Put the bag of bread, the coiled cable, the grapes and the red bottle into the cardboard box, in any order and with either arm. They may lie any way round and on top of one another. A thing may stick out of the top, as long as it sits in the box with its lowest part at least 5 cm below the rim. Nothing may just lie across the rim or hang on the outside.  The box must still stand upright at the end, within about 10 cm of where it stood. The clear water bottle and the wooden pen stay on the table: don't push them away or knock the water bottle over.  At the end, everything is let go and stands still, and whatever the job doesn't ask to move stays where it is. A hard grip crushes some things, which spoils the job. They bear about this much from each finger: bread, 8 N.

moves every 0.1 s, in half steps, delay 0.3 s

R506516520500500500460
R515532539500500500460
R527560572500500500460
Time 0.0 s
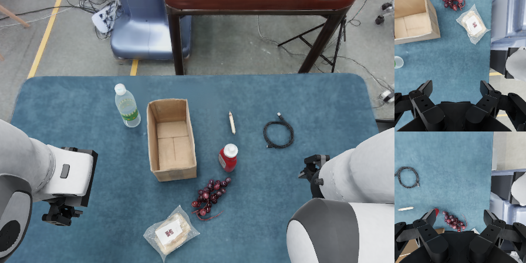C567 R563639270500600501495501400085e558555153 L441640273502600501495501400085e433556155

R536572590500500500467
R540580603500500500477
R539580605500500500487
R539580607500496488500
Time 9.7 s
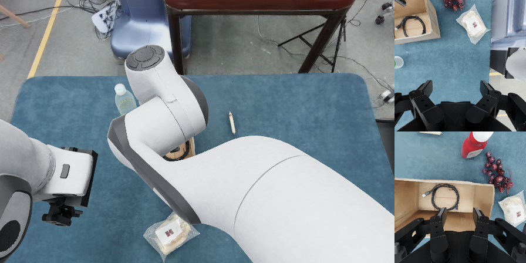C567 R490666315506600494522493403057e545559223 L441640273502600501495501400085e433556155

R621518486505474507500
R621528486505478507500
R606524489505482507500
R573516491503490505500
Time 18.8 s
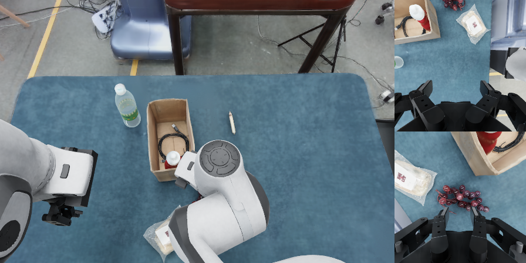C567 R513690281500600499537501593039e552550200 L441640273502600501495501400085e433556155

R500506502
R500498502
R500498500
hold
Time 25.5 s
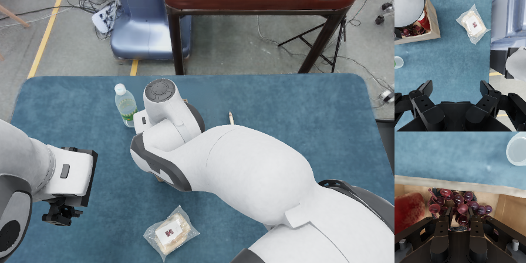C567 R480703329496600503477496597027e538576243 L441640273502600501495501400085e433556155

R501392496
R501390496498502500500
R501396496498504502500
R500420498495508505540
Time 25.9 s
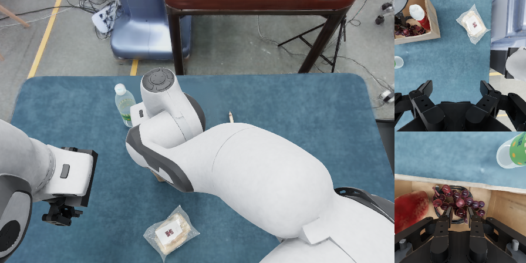C567 R480687329495600503477495597027e540571238 L441640273502600501495501400085e433556155

R503440496492512509540
R509458483492516511537
R514460468492518511528
R529454430485528515519 L505518485496508497479
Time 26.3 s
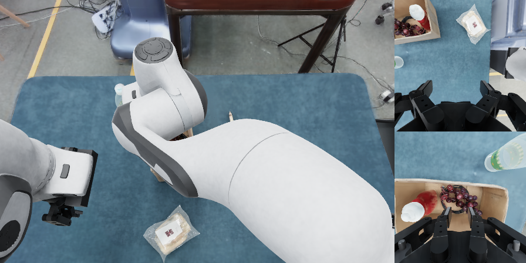C567 R480669329492600501483498598040e543564231 L441640273502600501495501400085e433556155

R542452406479536523509 L509536471493514497479
R555468390473542525500 L516562450487526492483
R554486386470546527500 L519570443486536487492
R546518385463548526500 L520576439483540483500
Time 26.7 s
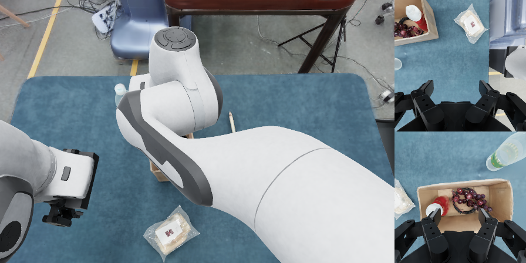C567 R485659317479598493504508600068e548558221 L442644270502600497490498401072e432556155

R548536385459550525500 L519574441481544482500
R545558390455548524500 L519574443480546478500
R542568396453548524500 L519574443480546476500
R535578401452542519500 L519574444483546472500
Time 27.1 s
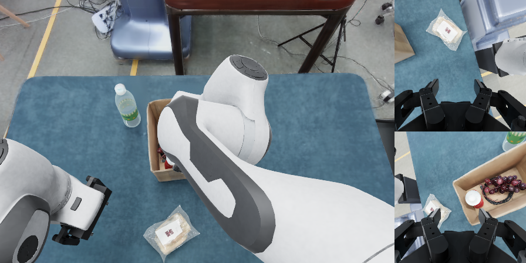C567 R496661293457588478534538586068e553551206 L446659257510598483460488409064e427556157

R534580409452536515500 L521576445485544471500
R520572428461526511500 L521582451485540471500
R510562445470520509500 L519584455487538471500
R494548468480512506500 L516584470490532476500
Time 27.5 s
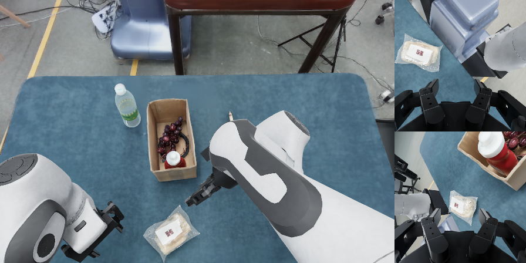C567 R504677271437570467550570551068e556551206 L450675244519591464428488431064e423553168

R487544481485508505500 L514584480492524478500
R481542492487508504500 L509568494496514487500
R479542492487508502500 L504552503499504496500
R486524497494504501500 L503520507
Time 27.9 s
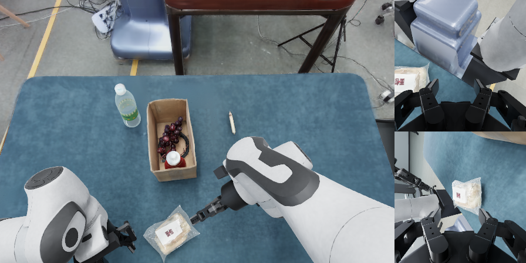C567 R504689263429560463551580533068e557554216 L453692236525584452412498452064e425549187

R495506503 L502504502
R501494504
R500496498
hold
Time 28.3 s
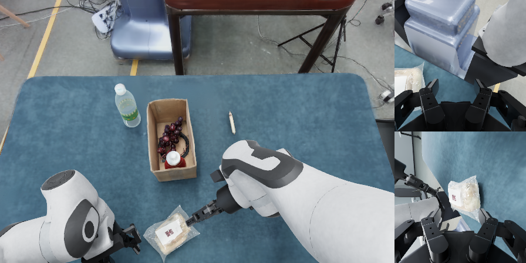C567 R501694262428557462551582527068e557557223 L453699236526583451412499453064e430549200

hold
hold
hold
hold
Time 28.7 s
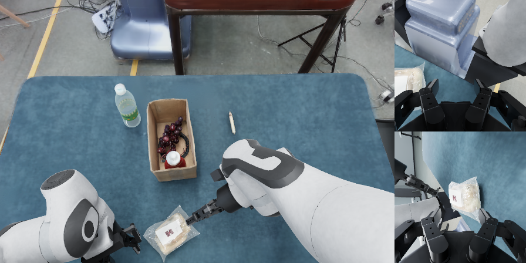C567 R502694262427557462551582526068e557558224 L453699236526583451412500453064e431549202

R490524500500496500500 L506520499500496500500
R479546502500492500500 L511538498500494500500
R476564499 L514552503
R480560498 L517550507
R483534493 L520532514
R477518492 L516522511
R469506490 L509508508
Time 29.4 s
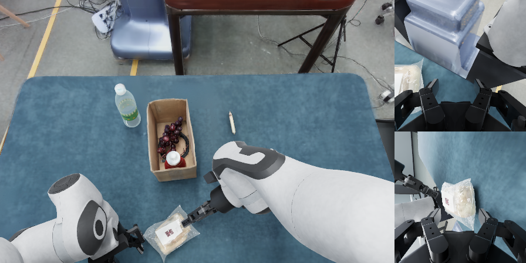C567 R498704261429557459550582528068e555562231 L456707237527583451413500451064e437550210

R470504486 L504504503
R474504485
R476502489
R479500492
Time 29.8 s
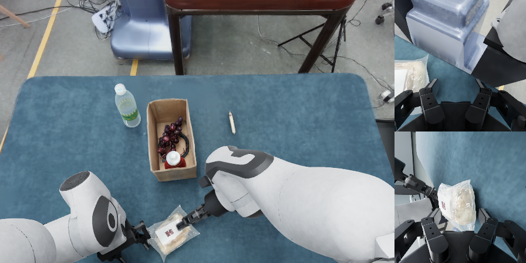C567 R493706258429557459550582528068e554564233 L458709238527583451413500451064e441552215

R481498490
R487486492 L500504500
R489474494 L502506502
R487462495 L502510502
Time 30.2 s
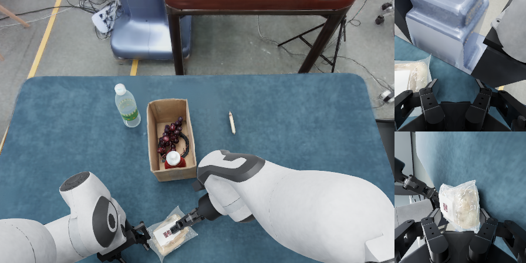C567 R489706256429558459550582528068e552563232 L458710238527583451413500451064e441552216

R487458493 L502514502
R482458488 L502514502
R477460483 L503512505
R471464482 L503508505
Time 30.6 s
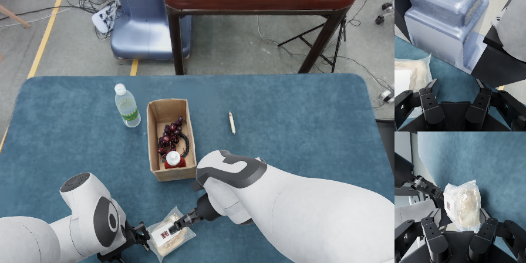C567 R489701256429558460551581529068e552560227 L458711238527583451413500451064e443553217

R467468480 L505504505
R469478482 L507500505
R473488483 L509498506
R478510488 L511498506
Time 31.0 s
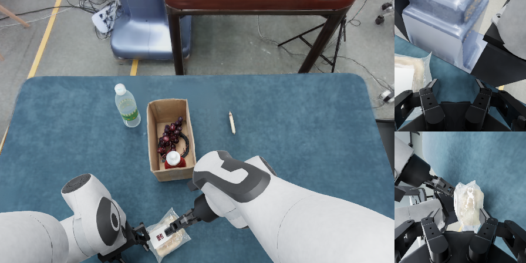C567 R486694255429559460551581529068e552556221 L457713237527583451413499451064e444554219

R481526490 L511498506
R479534490 L511496506
R479532492 L511496506
R486522499500500502500 L504498501
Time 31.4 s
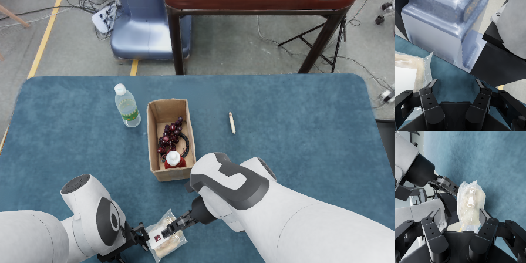C567 R485694254429558460551581528068e551556220 L457713238526583451413499451064e444554220

R485520495499500504500
R481520492497500506500
R478518490497500506500
R481508490
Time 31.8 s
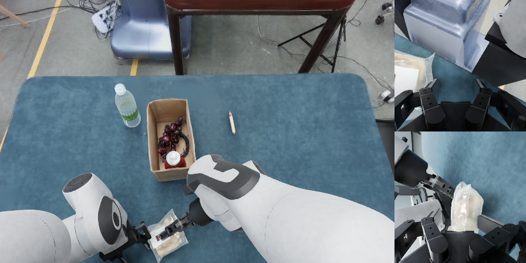C567 R483699253428557459550582528068e550559226 L458713238527583452413499451064e444554220

R483504491 L504498503
R491502496
R494500499
R494500499
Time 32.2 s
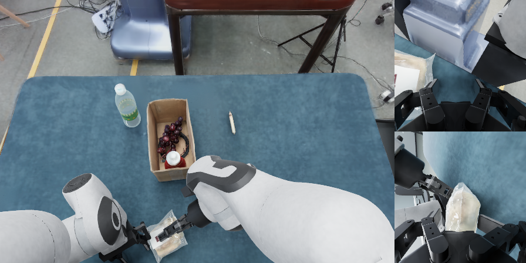C567 R481702252427555459548584527068e550561229 L458713238527583451413500451064e444554220

R494500499
R494500499
R494500499
R494500499
R496500499
hold
R506502503 L494502497
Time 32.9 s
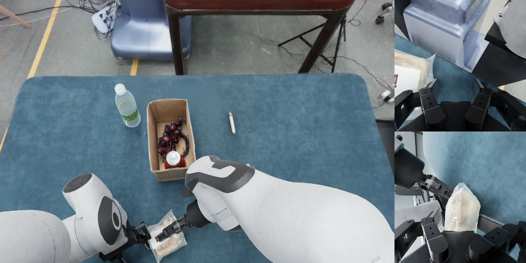C567 R480701251427554458547584527068e550561229 L458713238527583451413500451064e444554219

L494502499
L496502499
L496502499
hold
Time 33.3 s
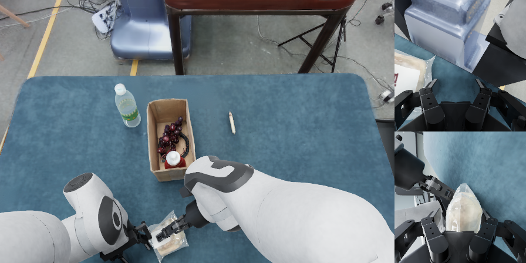C567 R480702251427554459547584527068e550561229 L458713238527583451413500451064e444554219

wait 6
R506504503500500500484
R513508508500500500484
R517512509500500500473
R512512510500500502483
R505506505500500502485
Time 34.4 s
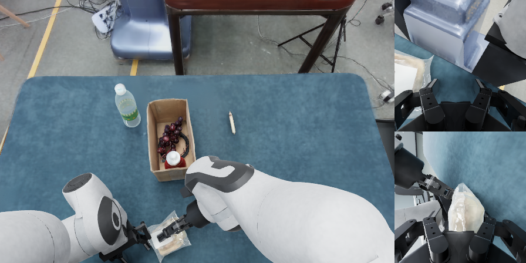C567 R482702252427555459548584527054e550562230 L458713238527583451413500451064e444554219

R500502502500500502493
hold
hold
hold
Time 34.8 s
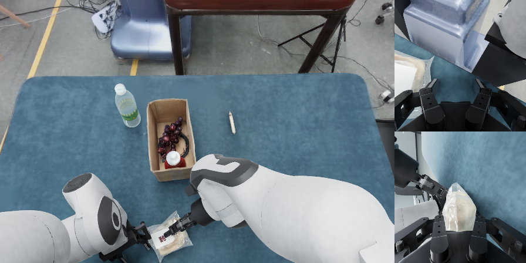C567 R484704253427554459547584527037e551562231 L458713238527583451413500451064e444553219

hold
R505474505501500496500 L492486499
R511450508503500493500 L485470495
R522408512507500485500 L478448496
R529392509508500481500 L474436499
R532384512510500478500 L475440501
R532386512510502478500 L477448502
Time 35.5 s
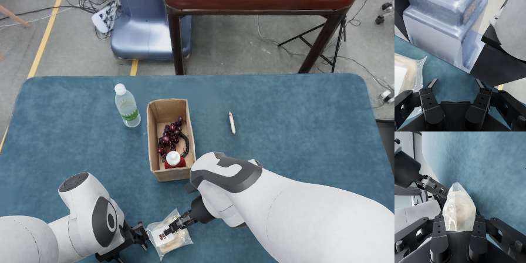C567 R486695255430559460551581529037e552557220 L455708238527583452413500451064e439551213

R530398512510502478500 L490474500
R529410509508500479500 L498492500
R522432512507500483500 L502502498
R515444517507502487500
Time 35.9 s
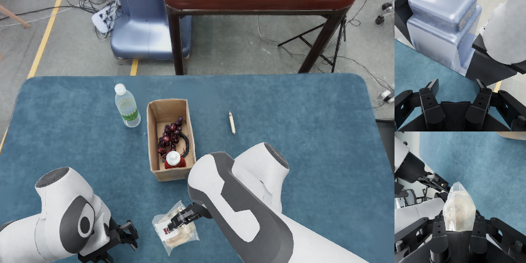C567 R492671259440573467564568535037e553549193 L451698239527583452413500451064e430549201

R508440542508502481500
R504428566511502476500
R495420591513502472500
R495430593513502472500
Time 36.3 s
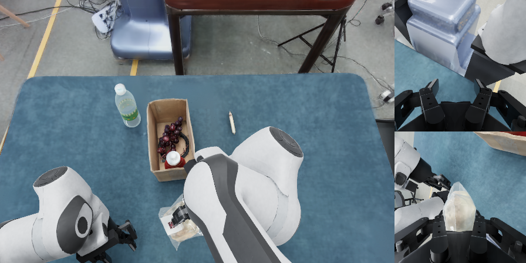C567 R496658263450582472572558539037e553548181 L451698238527583451413500451064e429549200

R489452604511502472500
R483464611511502472500
R476488618513502472500
R471504619513502474500
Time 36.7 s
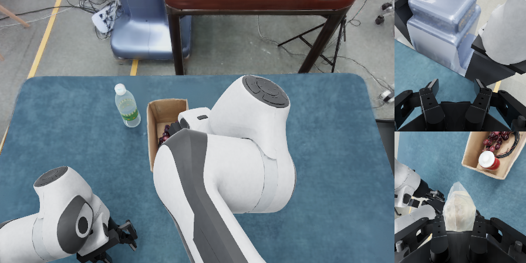C567 R494643283467593482582537543037e552549187 L451698238527583451413500451064e429549200

R468516614513502476500
R468518616513502476500
R469516612512502478500
R467514608510502481500
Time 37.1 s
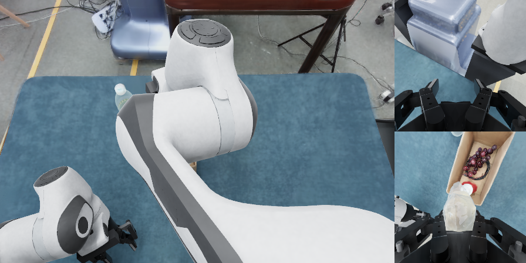C567 R489644307485599492588517545037e550552208 L451698238527583451413500451064e429549200

R478508583507502487500
R485504560504502491500
R494496523
R497494507
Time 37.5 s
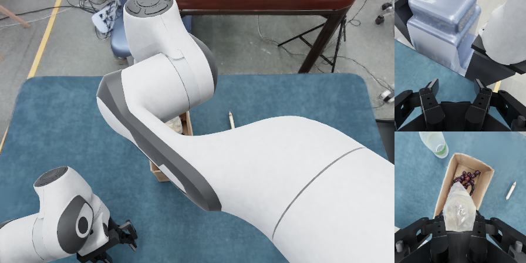C567 R483648329498600499590502544037e547560227 L451698238527583451413500451064e429549200

hold
hold
hold
hold
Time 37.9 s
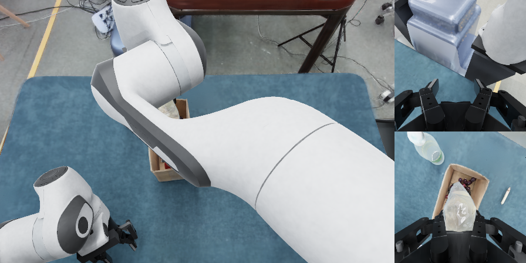C567 R482648332500600500590500544037e546564232 L451698238527583451413500451064e429549200

R500522498
R500548498
R500580502
R501594506
R501594504
R500590502
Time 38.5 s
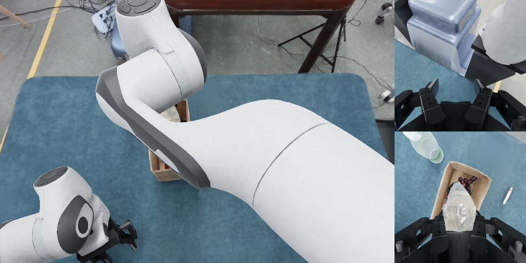C567 R482656331500600499590500544037e546565234 L451698238527583451413500451064e429549200

R498568502
R499552504
R499532504
R499526504
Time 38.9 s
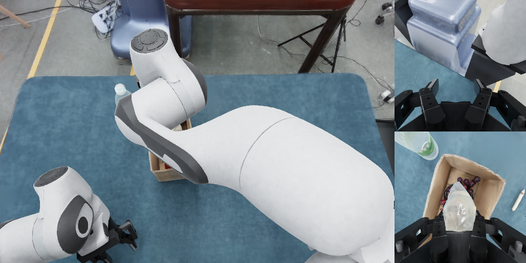C567 R483675331500600499590500544037e545569238 L451698238527583451413500451064e429549200

R498516502500500500525
R500508502500500500525
R499500504502500500521
R497500504502500500512
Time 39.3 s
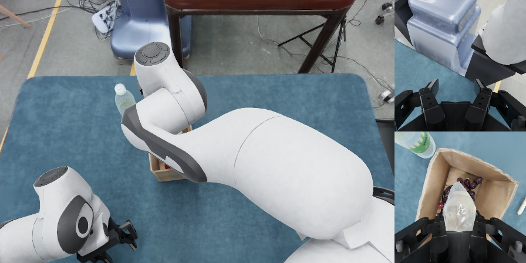C567 R483681332500600499590500544041e544571240 L451698238527583451413500451064e429549200

hold
hold
hold
R500480500
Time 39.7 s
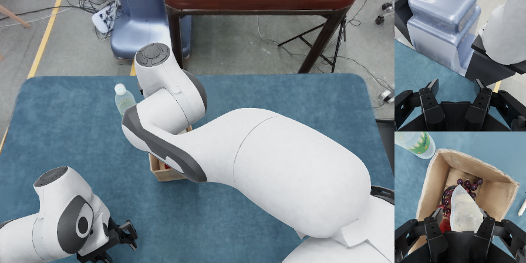C567 R483681332500600500590500544062e544571241 L451698238527583451413500451064e429549200

R500460500
R500426498
R498410498
R500406498
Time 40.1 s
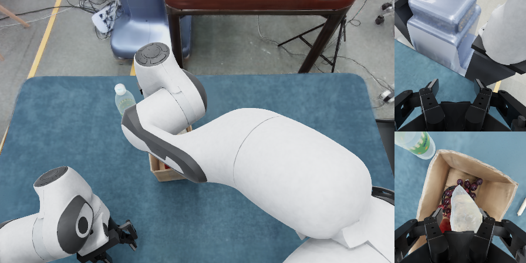C567 R483677332501600501590499544062e545570239 L451698238527583451413500451064e429549200

R500414498
R498438498
R498456498
R498482500
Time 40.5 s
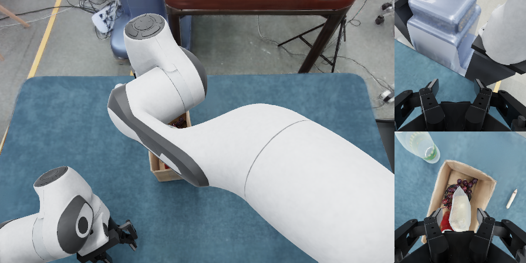C567 R483658332501600501590499544062e545566234 L451698238527583451413500451064e429549200

R500494500
hold
hold
hold
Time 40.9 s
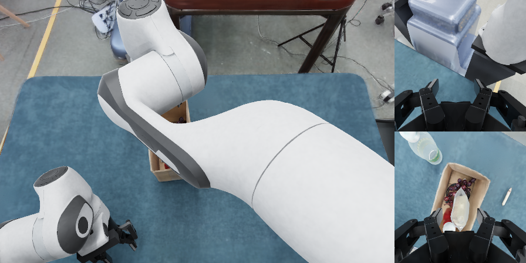C567 R483653332501600501590499544062e546564233 L451698238527583451413500451064e429549200

hold
hold
hold
hold
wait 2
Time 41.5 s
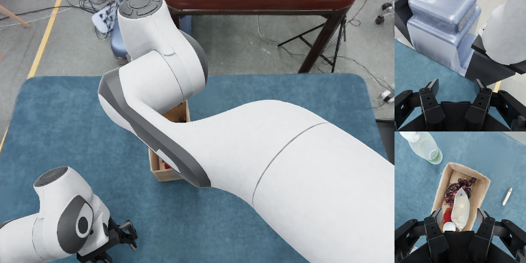C567 R483653332500600500590500544062e546564233 L451698238527583451413500451064e429549200

hold
hold
hold
hold
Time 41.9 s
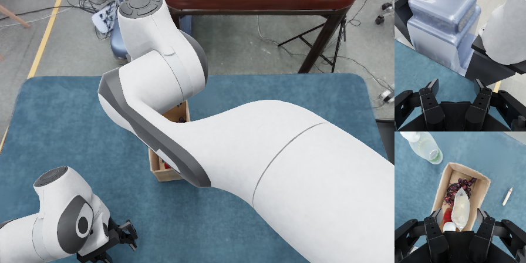C567 R483653332500600500590500544062e546564233 L451698238527583451413500451064e429549200

done
